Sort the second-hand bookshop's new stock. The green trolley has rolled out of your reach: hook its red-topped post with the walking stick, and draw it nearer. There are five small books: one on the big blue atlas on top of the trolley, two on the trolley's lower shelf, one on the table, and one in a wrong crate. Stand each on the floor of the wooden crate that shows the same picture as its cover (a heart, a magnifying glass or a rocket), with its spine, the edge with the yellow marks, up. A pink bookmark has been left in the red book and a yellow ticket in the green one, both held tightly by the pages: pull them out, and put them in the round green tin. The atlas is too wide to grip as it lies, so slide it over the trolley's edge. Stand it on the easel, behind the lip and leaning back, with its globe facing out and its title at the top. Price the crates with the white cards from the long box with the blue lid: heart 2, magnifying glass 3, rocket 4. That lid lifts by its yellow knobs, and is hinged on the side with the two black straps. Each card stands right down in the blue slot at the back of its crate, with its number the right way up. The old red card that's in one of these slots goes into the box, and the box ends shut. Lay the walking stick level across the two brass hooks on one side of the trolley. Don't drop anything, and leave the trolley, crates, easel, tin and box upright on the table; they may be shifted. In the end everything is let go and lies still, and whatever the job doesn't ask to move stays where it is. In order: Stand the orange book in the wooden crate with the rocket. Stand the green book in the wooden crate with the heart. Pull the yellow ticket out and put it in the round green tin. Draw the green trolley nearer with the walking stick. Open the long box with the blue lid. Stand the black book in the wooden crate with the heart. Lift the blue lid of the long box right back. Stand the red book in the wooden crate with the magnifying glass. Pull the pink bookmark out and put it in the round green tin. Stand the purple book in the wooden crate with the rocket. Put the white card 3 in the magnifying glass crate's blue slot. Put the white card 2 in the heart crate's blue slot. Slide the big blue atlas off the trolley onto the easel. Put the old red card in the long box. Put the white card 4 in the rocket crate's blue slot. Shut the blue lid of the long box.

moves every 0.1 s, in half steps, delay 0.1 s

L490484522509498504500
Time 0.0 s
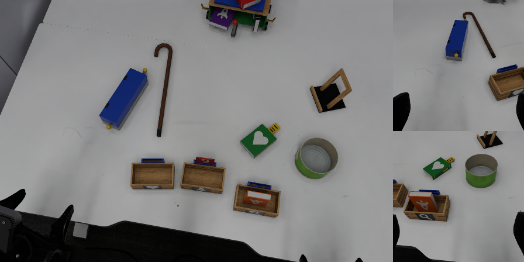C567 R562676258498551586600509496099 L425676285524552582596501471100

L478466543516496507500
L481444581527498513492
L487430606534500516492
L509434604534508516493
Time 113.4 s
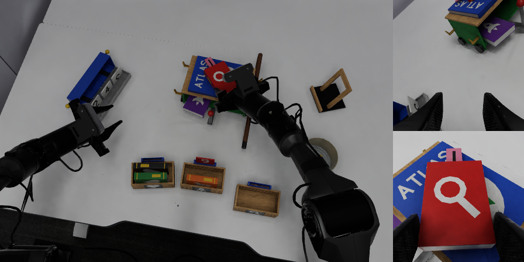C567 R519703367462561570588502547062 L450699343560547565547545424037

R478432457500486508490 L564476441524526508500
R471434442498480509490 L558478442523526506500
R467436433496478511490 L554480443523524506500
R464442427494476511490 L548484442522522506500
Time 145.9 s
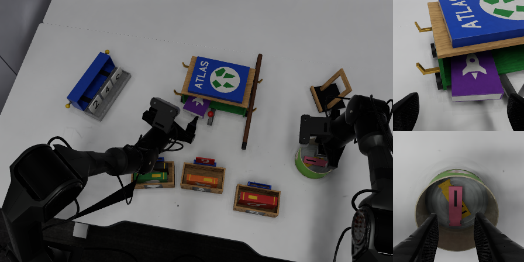C567 R576711325491600502518500598030 L490718354540551576588500453082

L512520486496504501500
L512520486
L510514488
L508510490
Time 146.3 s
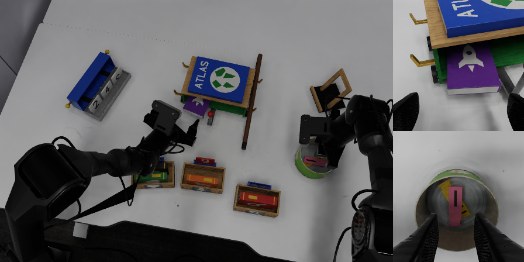C567 R576711325491600502518500598030 L490720353540552575588500453082

L507506493
L507506495
L507504495
L507504495
L507502495
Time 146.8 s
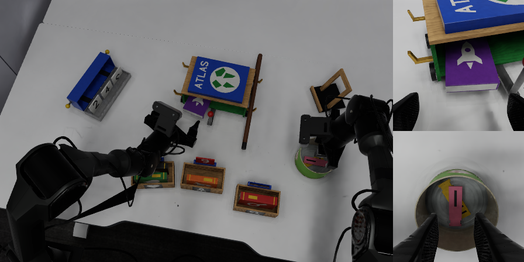C567 R576711325491600502518500598030 L491721353541553575588499453082

L506502497
hold
hold
hold
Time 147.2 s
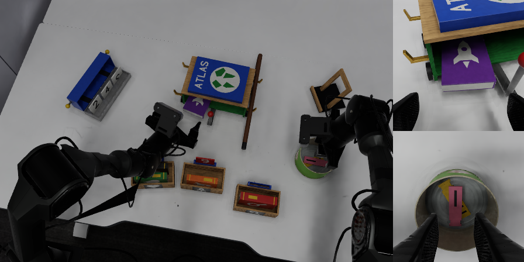C567 R576711325491600502518500598030 L491721352541552574588500452082

hold
L502502502
L502504502
L507504505500502500500
L511504506
L512502508
L512498512500500500500
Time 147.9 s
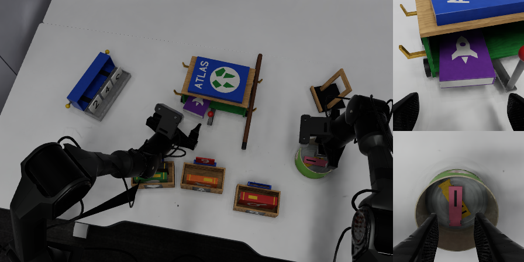C567 R576711325491600502518500598030 L492723352541553574587500451082

L513498516
L514500518
L514506520
L513510524
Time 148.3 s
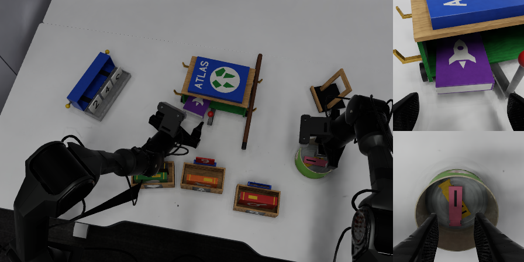C567 R576711325491600502518500598030 L494724354542553574587500451082

L513512528
L513512528
L511512528
L511510528
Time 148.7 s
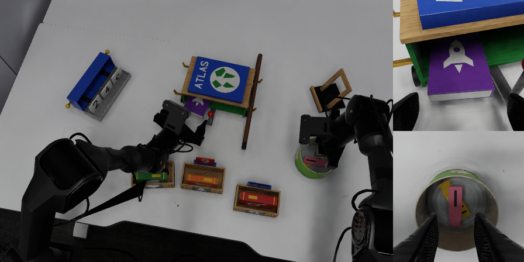C567 R576711325491600502518500598030 L496726356542553574587499451082

L506506523
L506502519
L506502519
L505500515
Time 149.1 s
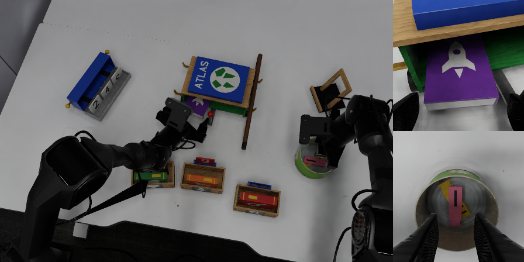C567 R576711325491600502518500598030 L498728359542553574587499451082

L502500512
L502496510
L502496510
L501496508
L500496508
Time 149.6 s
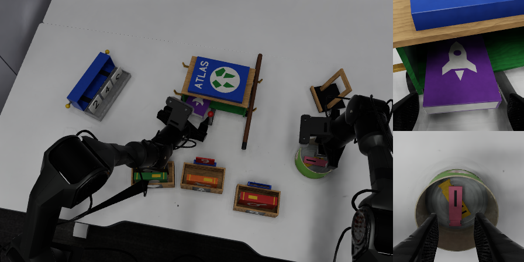C567 R576711325491600502518500598030 L498729360542553574587499451082

L501496506500502500460
L501496504500502500460
L500498502500500500460
L500498502500500500460
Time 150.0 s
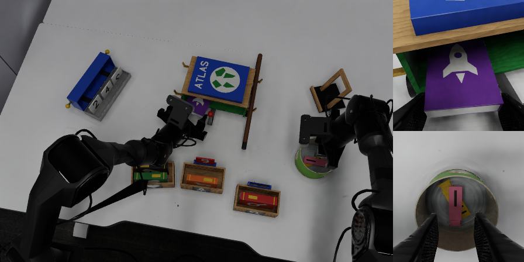C567 R576711325491600502518500598030 L498729360542554573587500450065

L500498500500500500460
L498498500500500500460
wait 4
L498492500
L498486498498500502490
L498482498496500503490
